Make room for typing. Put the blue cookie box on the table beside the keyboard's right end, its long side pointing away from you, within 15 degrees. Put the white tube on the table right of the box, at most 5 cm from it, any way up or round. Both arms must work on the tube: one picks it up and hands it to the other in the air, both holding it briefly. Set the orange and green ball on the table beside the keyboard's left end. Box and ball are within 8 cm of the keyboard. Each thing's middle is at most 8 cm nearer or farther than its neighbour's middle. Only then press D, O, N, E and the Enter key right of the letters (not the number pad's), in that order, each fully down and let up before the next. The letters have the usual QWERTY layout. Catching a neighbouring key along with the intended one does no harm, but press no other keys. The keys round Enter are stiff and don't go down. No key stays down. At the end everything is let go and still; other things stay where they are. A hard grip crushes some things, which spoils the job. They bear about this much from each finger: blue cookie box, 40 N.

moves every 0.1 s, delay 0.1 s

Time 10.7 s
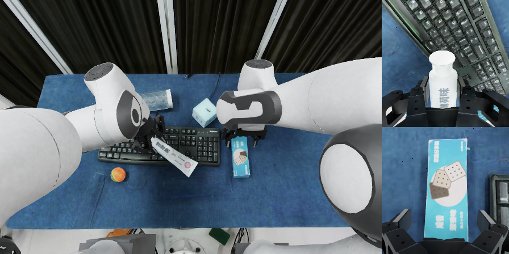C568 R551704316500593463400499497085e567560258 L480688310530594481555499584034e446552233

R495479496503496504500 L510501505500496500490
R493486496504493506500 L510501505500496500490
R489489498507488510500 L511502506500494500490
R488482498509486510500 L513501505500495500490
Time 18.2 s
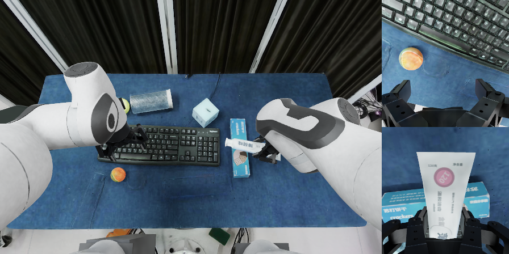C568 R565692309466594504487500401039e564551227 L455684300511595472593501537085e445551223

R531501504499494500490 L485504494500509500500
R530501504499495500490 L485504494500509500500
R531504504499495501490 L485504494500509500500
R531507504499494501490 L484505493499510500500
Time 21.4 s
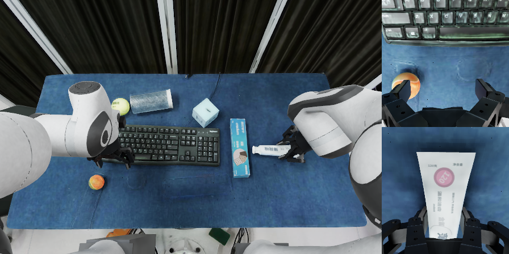C568 R589714313466594498502499400039e577559257 L442699294499594465600500496085e441552235

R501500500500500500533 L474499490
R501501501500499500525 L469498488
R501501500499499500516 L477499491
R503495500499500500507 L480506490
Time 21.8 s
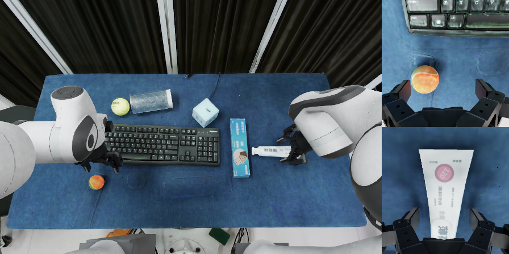C568 R589713313465594498503499400072e576559255 L430699289499594465600500497085e440551233

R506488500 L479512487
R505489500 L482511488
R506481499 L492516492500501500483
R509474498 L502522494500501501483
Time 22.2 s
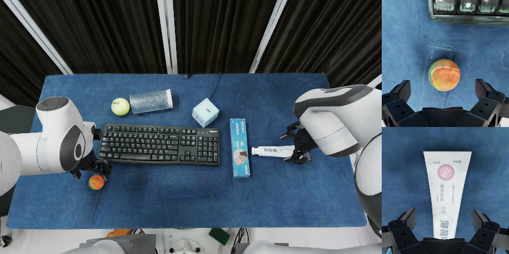C568 R591708314465594498503499400072e576557251 L424704285499594465600500496082e437552235

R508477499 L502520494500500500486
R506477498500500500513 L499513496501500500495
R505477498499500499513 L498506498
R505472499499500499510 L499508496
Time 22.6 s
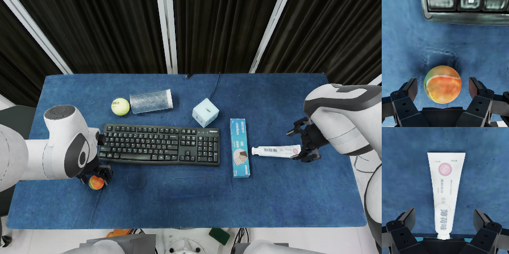C568 R594698314466594499502499400084e574554243 L424711283498594465600501496068e435553241

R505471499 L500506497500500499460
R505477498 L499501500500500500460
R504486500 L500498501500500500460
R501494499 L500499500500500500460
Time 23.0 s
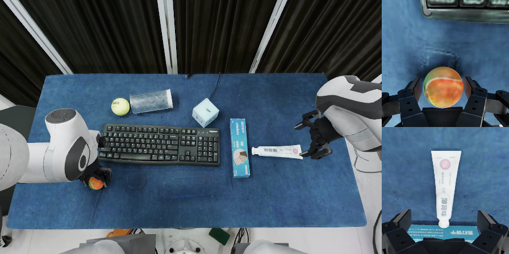C568 R595686314466594499502499400085e572552235 L424713282498594465600500496048e435554242

R500504498 L501493501500500500460
R501503500 L501488501500500500460
R502501501 L501481502500500500460
L501480501
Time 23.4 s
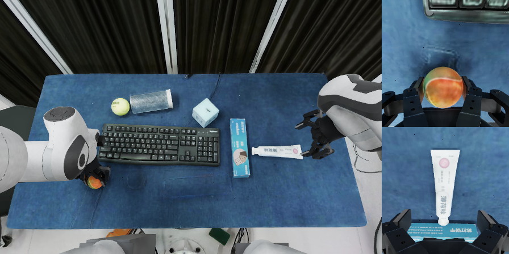C568 R595687314465594498502499400085e572552234 L424709283498594466600501496047e436553238

L502483500
L502491499
L502493500
L501492500
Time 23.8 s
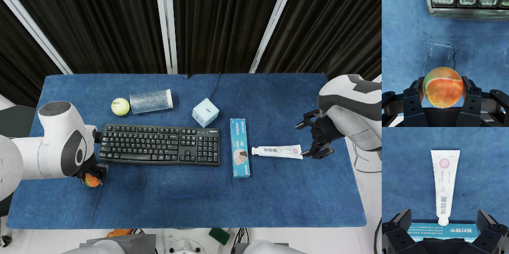C568 R595687313466594498503499400085e572552234 L424704283498594466600501496047e438551232

L501489501
L502490500
L502492500
L502492501
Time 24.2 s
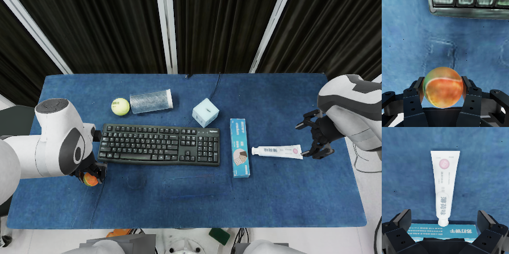C568 R595687313466594498503499400085e572552235 L424701283498594466600501496047e439551229

L501492501
L502494500
L502497499
L502499500
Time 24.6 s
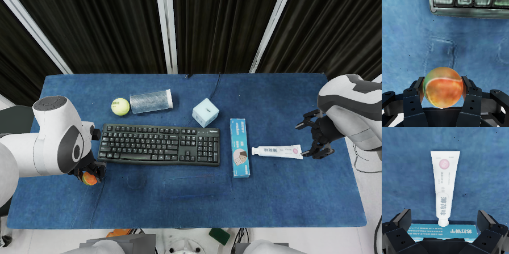C568 R595687313466594498503499400085e572552235 L424699284498594466600501496047e440551227

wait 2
L497499506
L493499513
L485500523
L481501528
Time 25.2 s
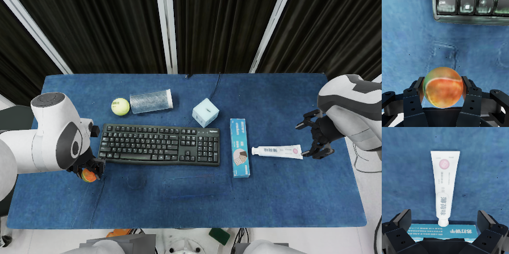C568 R595687313466594498503499400085e572552235 L422699288498594466600500496047e439551230

L486500520
L488499519
L485499523
L482500526
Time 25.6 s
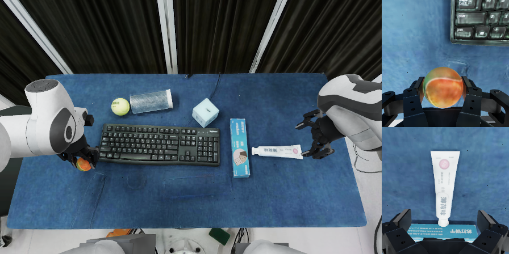C568 R595687313466594498503499400085e572552235 L415698298498594466600501496047e435553239

L482502526
L484501527
L484500525
L486510519
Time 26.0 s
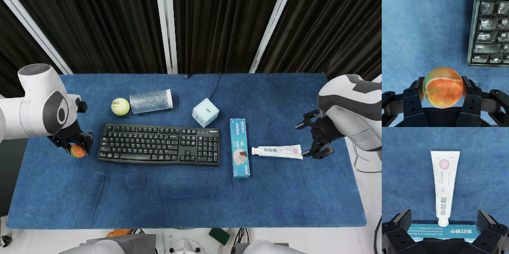C568 R595687313466594498503499400085e572552235 L408699309498594466600500496047e430556248

L489519515
L494525511
L497524505
L500517500
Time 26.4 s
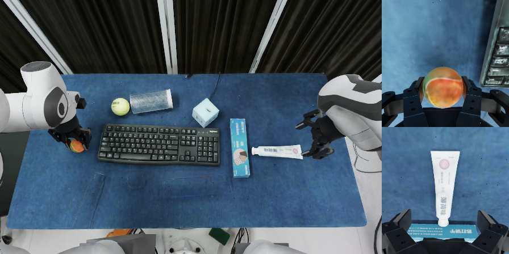C568 R595687313466594498503499400085e572552235 L405709313499594465600500496047e427560257

L499512501
L499506501
L499502501
L500499501500500500525
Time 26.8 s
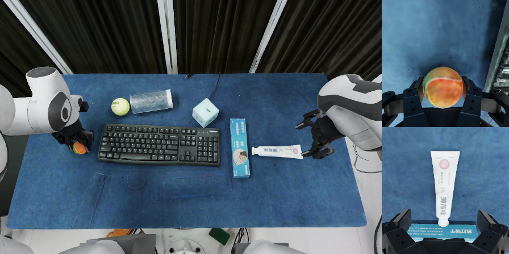C568 R595687313466594498503499400085e572552235 L405712313499594465600500496047e425562260

L500499501500500500525
L500499500499500500525
L500500500499500500520
L500492501499500500512
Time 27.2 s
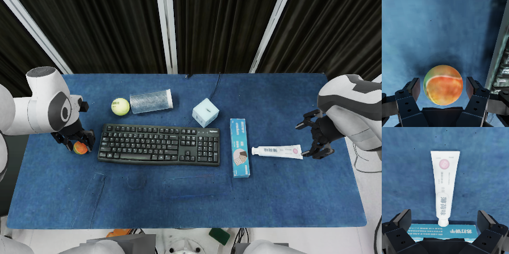C568 R595687313466594498503499400085e572552235 L405712313499594465600500496069e426562259

L500485502
L502470503499500500460
L504462503498500500460
L519472502497500500460
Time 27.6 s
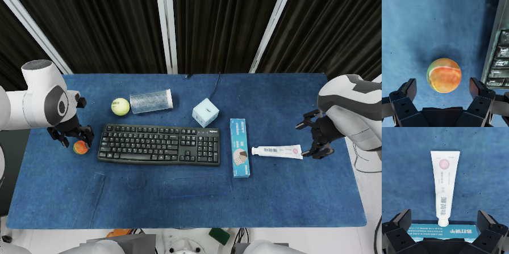C568 R595687313466594498503499400085e572552235 L405702314498593464600501496061e428560256

L531487502497500499460
L532498501498500499460
L528498501499500500460
L529497500499500500465
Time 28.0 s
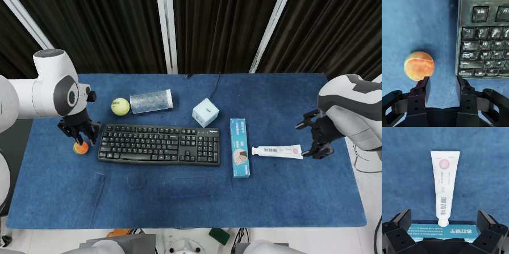C568 R595687313466594498503499400085e572552235 L417698315498592461600500495026e432558253

L532498500498500500474
L532498500498500500483
L531499501498499500492
L530500502
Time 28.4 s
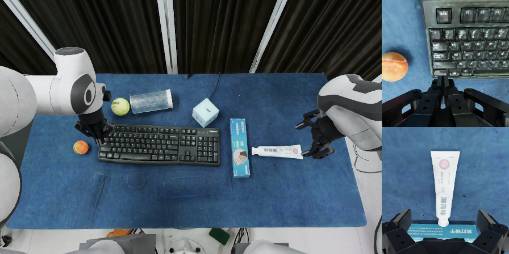C568 R595687314466594498503499400085e572552235 L430698315498591459600500495001e435558254

L526504502
L518507501
L516508501499500500499
L515507501
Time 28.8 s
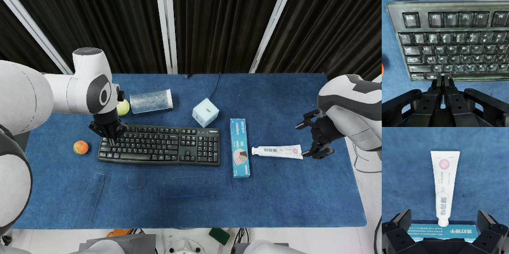C568 R595687314466594498503499400085e572552235 L439701316498591458600500495001e436559256

L511504502
L504505501
L501506500
L501508500
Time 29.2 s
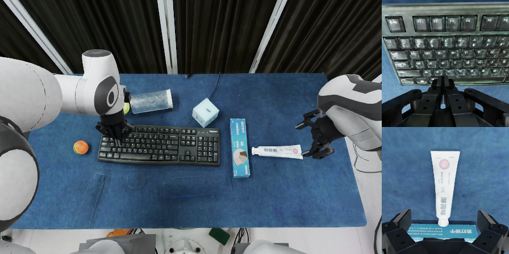C568 R595687314466594498503499400085e572552235 L442703316498590457600500495001e437560258

L501507501
L501507501
L501507501
L501504501
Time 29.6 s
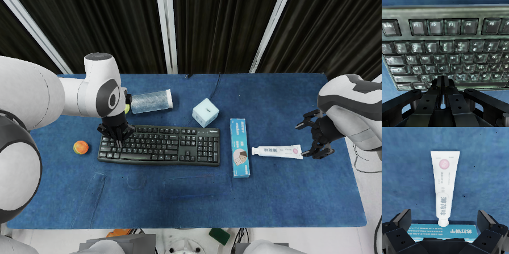C568 R595687314466594498503499400085e572552235 L443706316498590457600500495001e437561260

hold
hold
hold
hold
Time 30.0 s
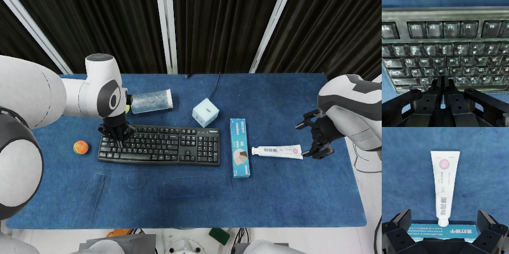C568 R595687314466594498503499400085e572552235 L443706316498590457600500495001e437562261

hold
L500503500
L501507500499500500499
L501509500
L501508502
L500504502
L500504501
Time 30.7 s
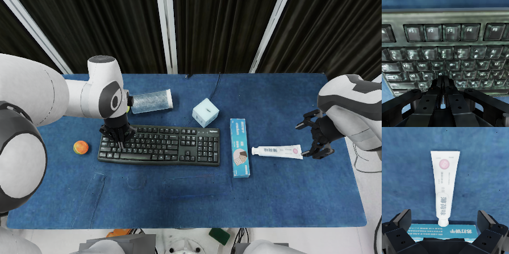C568 R595687314466594498503499400085e572552235 L443709316498590457600500495001e436563263

L500497501
L500489501
L515487502
L531490503
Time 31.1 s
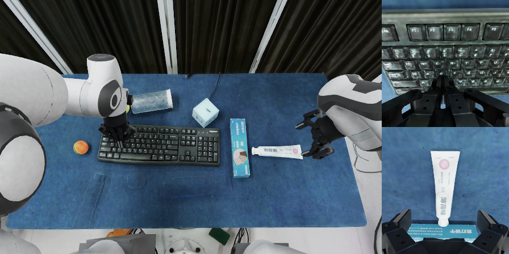C568 R595687314466594498503499400085e572552235 L444705317498590457600500495001e437562262

L530498502
L526501503
L526501504
L536501505
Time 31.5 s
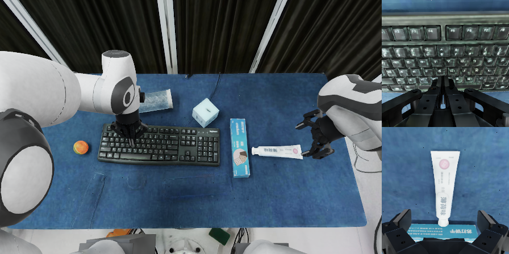C568 R595687314466594498503499400085e572552235 L456705318498590457600500495001e441562262

L539502504
L534505505
L522505504
L510507502
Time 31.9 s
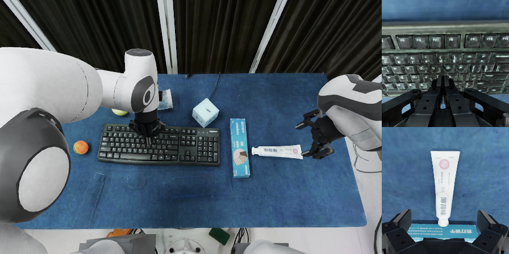C568 R595687314466594498503499400085e572552235 L471706320497590457600500495001e444564265

L500508500
L499509500
L501507500
L500505501
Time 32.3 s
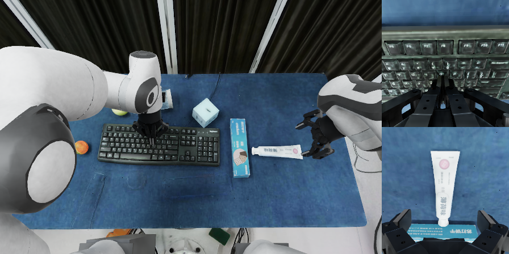C568 R595687314466594498503499400085e572552235 L471708320498590456600500496001e444566267

L500505501
L500497501
L500489501
L493487495
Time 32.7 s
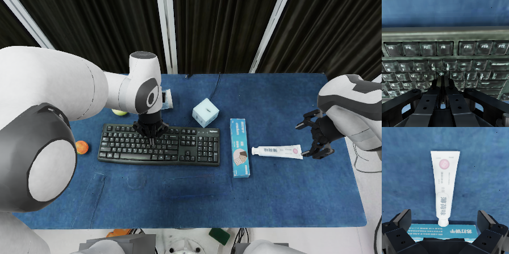C568 R595687314466594498503499400085e572552235 L470707320498590457600501495001e444565266

L487491488
L481499483
L480502483
L483503485
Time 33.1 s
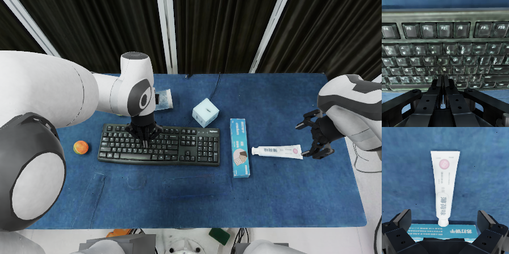C568 R595687314466594498503499400085e572552235 L463705315497590456600501495001e443562262

L485505486
L492508492
L497510498
L501508501
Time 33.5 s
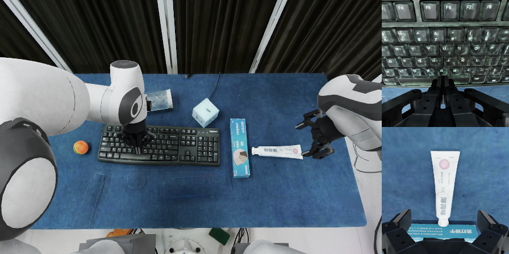C568 R595687314466594498503499400085e572552235 L459707311498590457600500496001e442561260

L501507501
L501505501
L500505501
L500497501
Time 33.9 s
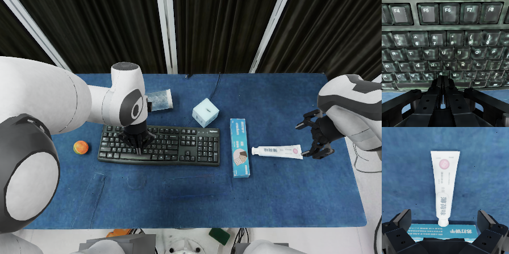C568 R595687314466594498503499400085e572552235 L459709311498590456600500495001e442561261

L500489501
L490487507
L480489512
L470498517
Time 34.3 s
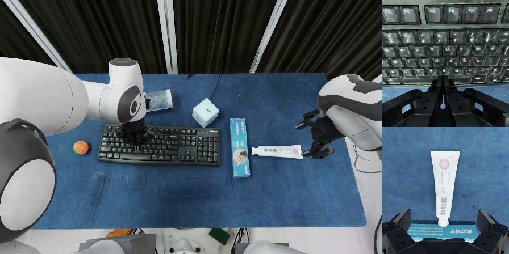C568 R595687314466594498503499400085e572552235 L456705314498590457600500496001e441561260

L469501518
L483502512
L486503510
L482505512
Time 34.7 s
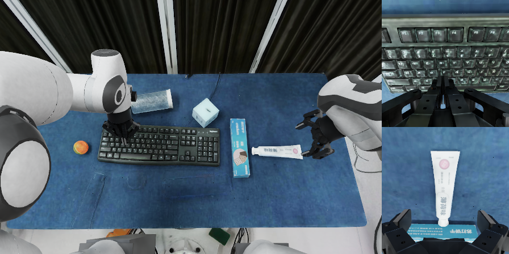C568 R595687314466594498503499400085e572552235 L446705319498590457600500495001e438562262

L484509510
L494511504
L504508499
L502505500
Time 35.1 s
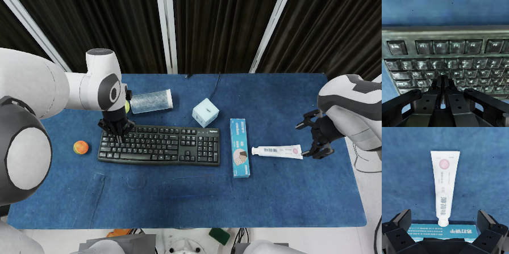C568 R595687314466594498503499400085e572552235 L442708321498590456600500495001e437564265

L499505500
L499506500
L500498500
L500489500
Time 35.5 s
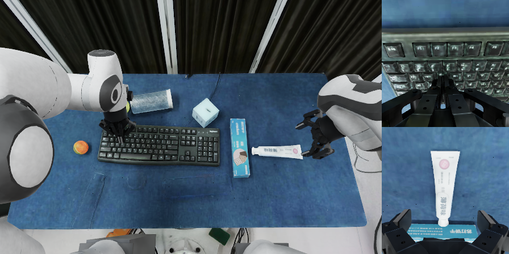C568 R595687314466594498503499400085e572552235 L442709321498590457600500495001e437564265

L515488498
L530492495
L527500494
L523501495
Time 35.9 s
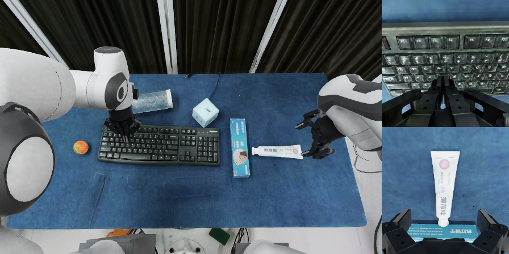C568 R595687314466594498503499400085e572552235 L451705320497590456600501495001e440563263

L524499497
L534498495
L537499494
L533500495
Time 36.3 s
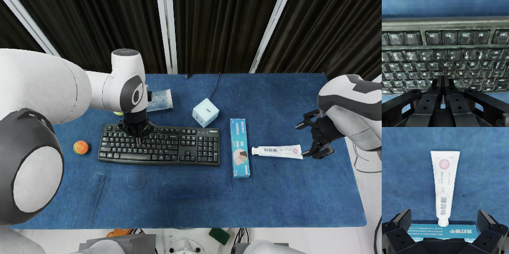C568 R595687314466594498503499400085e572552235 L463704318497590457600501495001e443563263

L531501495
L534502495
L535503496
L533504497
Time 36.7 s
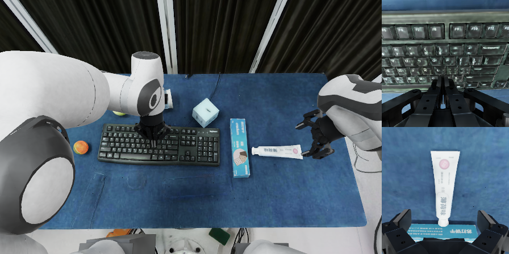C568 R595687314466594498503499400085e572552235 L476705316497590457600500495001e447563263

L533504496
L534504495
L522503497
L508506500
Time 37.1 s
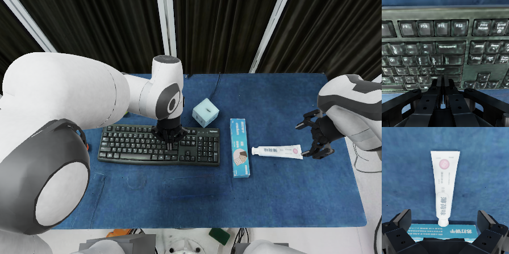C568 R595687314466594498503499400085e572552235 L490706314497590457600501495001e450565265

L497509502
L499510501
L502507500
L501504501
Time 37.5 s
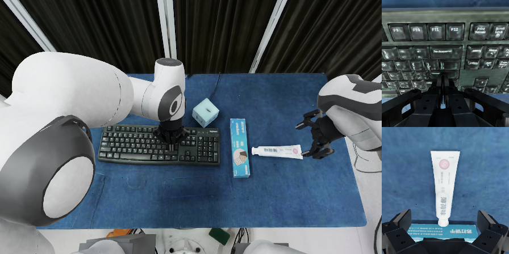C568 R595687314466594498503499400085e572552235 L489709314498590457600500495001e451566267

L501504501
L501497501
L501489501
L498469501500500500540
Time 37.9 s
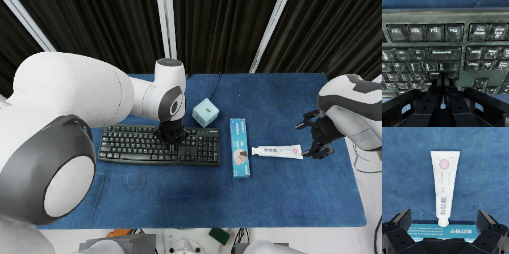C568 R595687314466594498503499400085e572552235 L489707315498590457600500495001e450565264

L497453500500500499540
L495453499500500499540
L495464498499499499540
L498487498499500499540
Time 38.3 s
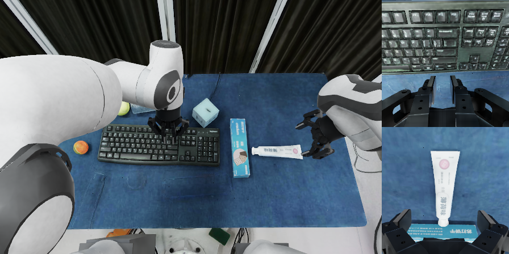C568 R595687314466594498503499400085e572552235 L487689315498590457600501496028e449559256

L500498499500500499540
L501502499500500500540
L501502500500500500540
L501501501500500500532
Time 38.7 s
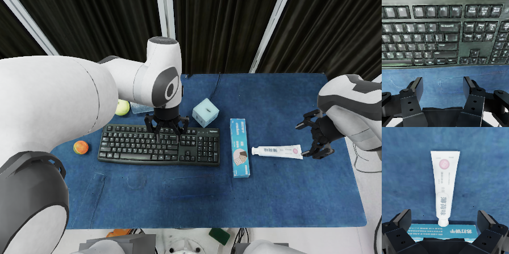C568 R595687314466594498503499400085e572552235 L487688315498590457600500495061e449558254

L501501500500500500524
L501501500500500500515
L501501500500500500507
hold
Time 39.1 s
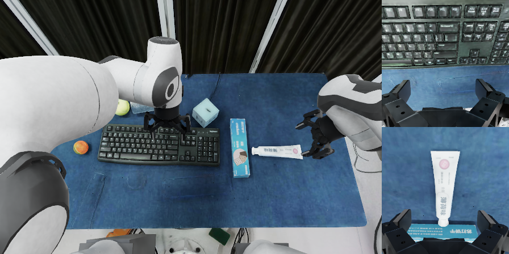C568 R595687314466594498503499400085e572552235 L487688315498590457600500496085e449558254

hold
hold
hold
hold
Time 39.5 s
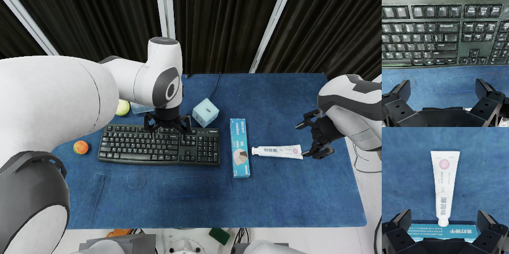C568 R595687314466594498503499400085e572552235 L487689315498590457600500496085e449558254

hold
hold
hold
hold
